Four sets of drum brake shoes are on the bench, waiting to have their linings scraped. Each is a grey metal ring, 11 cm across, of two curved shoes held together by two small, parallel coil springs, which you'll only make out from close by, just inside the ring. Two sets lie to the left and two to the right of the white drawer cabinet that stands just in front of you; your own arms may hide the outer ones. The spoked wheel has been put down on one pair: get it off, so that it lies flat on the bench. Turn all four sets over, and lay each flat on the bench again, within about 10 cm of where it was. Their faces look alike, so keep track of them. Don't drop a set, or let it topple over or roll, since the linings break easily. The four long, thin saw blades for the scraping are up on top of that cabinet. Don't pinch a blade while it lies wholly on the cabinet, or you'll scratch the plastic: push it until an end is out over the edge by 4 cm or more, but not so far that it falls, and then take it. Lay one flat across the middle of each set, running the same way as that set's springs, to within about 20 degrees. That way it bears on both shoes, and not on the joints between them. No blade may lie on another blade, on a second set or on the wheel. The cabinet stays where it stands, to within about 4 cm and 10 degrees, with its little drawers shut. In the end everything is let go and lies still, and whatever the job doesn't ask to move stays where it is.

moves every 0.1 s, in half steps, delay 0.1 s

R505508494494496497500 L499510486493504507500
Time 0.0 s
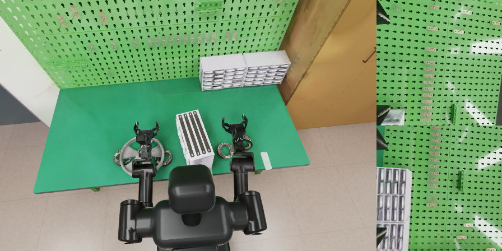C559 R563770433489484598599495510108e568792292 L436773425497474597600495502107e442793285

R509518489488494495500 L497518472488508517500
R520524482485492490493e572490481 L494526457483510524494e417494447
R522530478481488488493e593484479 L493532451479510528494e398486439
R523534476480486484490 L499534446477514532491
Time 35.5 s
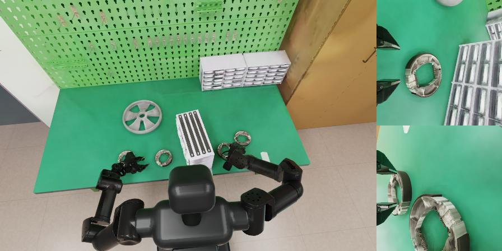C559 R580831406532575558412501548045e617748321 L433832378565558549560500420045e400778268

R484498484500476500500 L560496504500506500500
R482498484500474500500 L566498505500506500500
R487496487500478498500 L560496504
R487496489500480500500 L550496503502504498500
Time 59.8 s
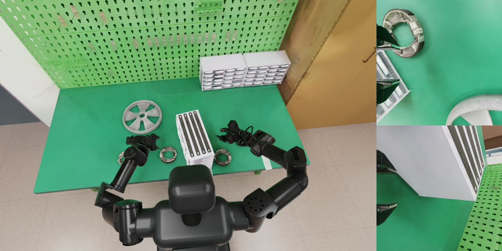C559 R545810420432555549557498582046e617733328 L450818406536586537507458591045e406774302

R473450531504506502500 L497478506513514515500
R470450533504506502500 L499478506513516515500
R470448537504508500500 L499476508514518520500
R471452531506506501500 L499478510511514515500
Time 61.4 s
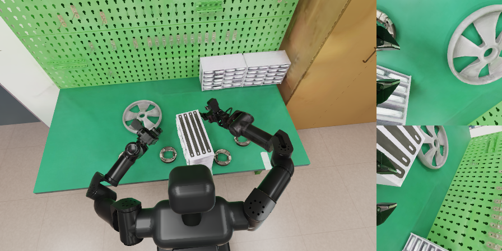C559 R516782446445550567573491567046e600729344 L451801414515581557569450553045e399763309

R464516514 L514466522518524524500
R483514508 L514466522520522524500
R496506502 L518468520518522524500
L522470520518524524500
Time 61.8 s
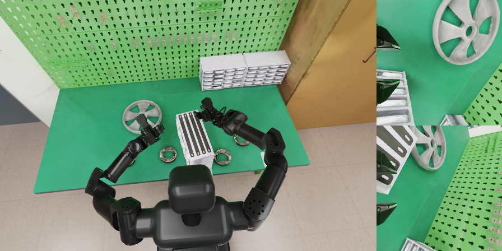C559 R512784447444549567573491567046e595730347 L454795418512576564583457536045e398760312

L524470523520524524500
L528474523518522524500
L532474521518522524500
L534474524518524524500
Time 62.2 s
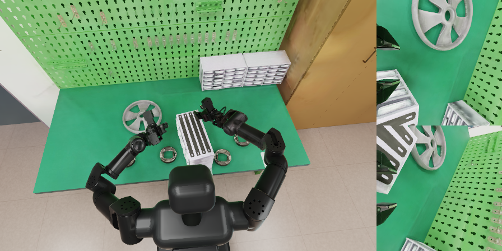C559 R512784448444549567573491567046e595730347 L458790422510569572594469516045e399757316

L536476524518524524500
L538476524518524524500
L542478522518524524500
L542478524518522524500
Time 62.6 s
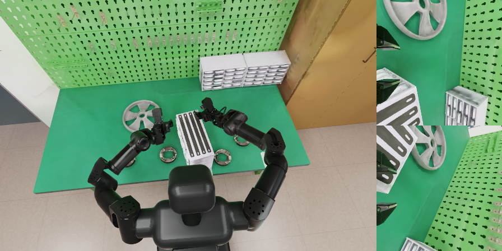C559 R512784448444549567573491567046e595730347 L465786427512560579599486496045e402754321

L542480522518522522500
L540484524516520520500
L534490522512518517500
L530492519511514515500
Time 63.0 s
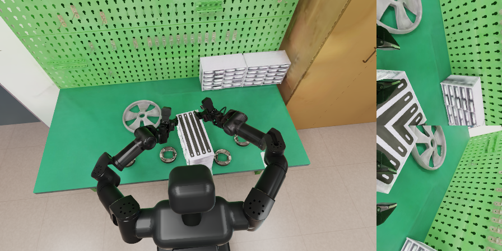C559 R512784448444549567573491567046e595730347 L473782432515552584598503480045e405751326

L515494510505506509500
L511504507
L509508511
L511510511
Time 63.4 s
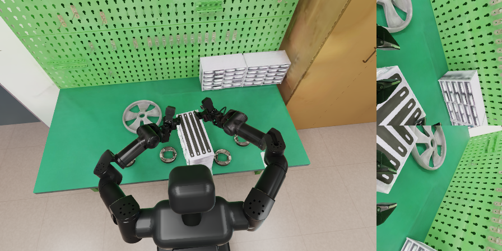C559 R512784448444549567573491567046e595730347 L476782435516551585597509476045e407750328

L509506511
L509506511
L509506511
L509506511
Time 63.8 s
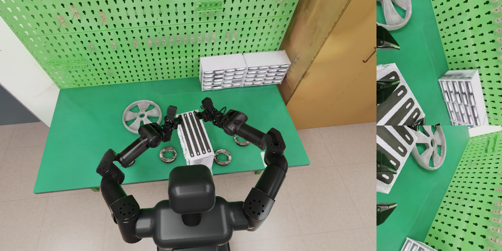C559 R512784448444549567573491567046e595730347 L478784437516551585597509476045e410751330

L505504507
hold
hold
hold
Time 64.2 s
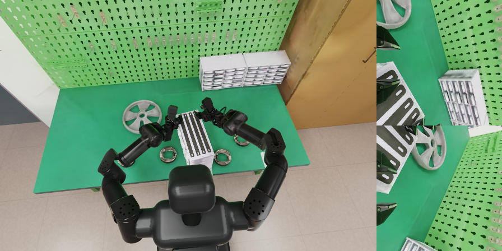C559 R512784448444549567573491567046e595730347 L478785438516551585597509476045e411751330

R497502506 L501500506
R497502512 L499500510
R495502512 L497500510
R493502511 L497502512
R493504513 L499502512
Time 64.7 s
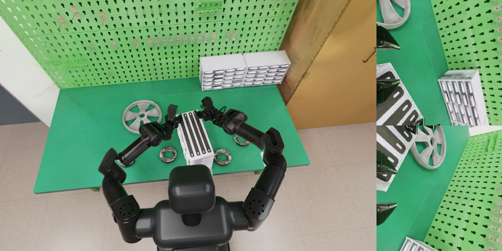C559 R512785449445549567574491567046e594730348 L478785439516551585597509476045e412750331

R493504511 L499502512
R495504512 L497500512
R495504514 L497502512
R493504511 L497500512
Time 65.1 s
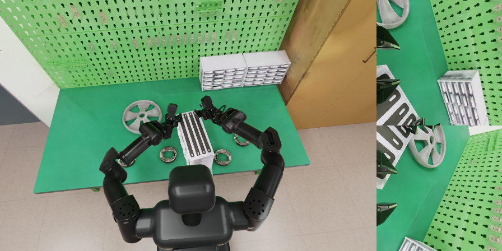C559 R511786452445549567574491567046e591731349 L477786442516551585597509476045e413750332

R493504511 L499502512
R493504513 L497502512
R495504512 L497502510
R495506506 L499502508
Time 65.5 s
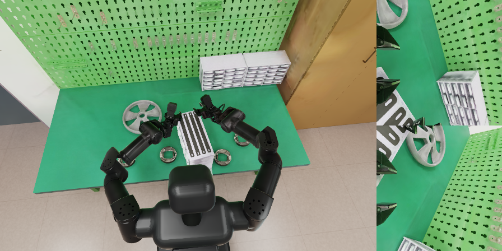C559 R511786454445549567574491567046e589731350 L477786444516551585597509476045e414750333

R496508502 L499504506
R496508500 L500508504
R496508500 L500508502
R498510500 L502510498
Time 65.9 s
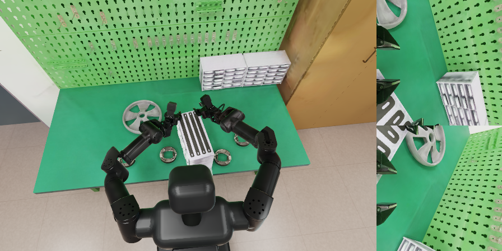C559 R510787455445549567574491567046e588732350 L477787445516550585597509476045e414750333

R498514498 L502512496
R498516498 L500514496
R500500500500500500500 L500500500500500500500
R500500500
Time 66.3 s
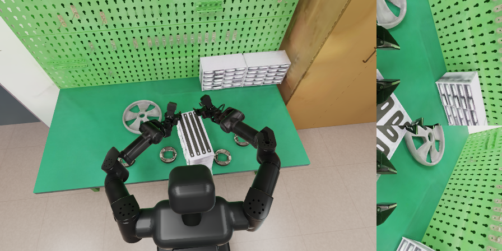C559 R510787456444548568574491567046e587732350 L477787446516550585597509477045e415750333

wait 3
R500506496
R501510490498500498500
R504510484
R506512479
R509512475
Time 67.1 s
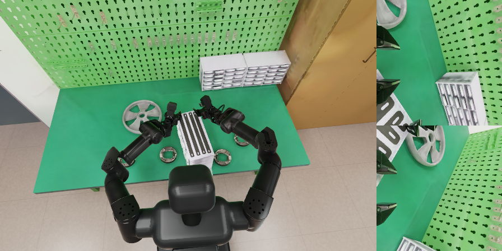C559 R510787454445548568574490567046e589732350 L477787446516550585597509477045e415750333

R509512473
R507512473
R507514473
R509514473
